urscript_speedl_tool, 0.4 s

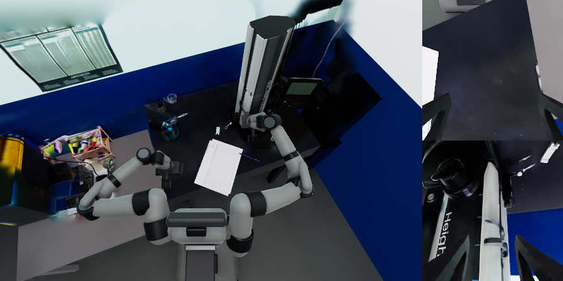R 192 997 638, -2 82 57, -100 0 -4, 45. L -222 1133 392, 2 100 -2, -100 2 1, 89. Camera 1268, -1 89 46, 100 1 0

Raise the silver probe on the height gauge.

halt
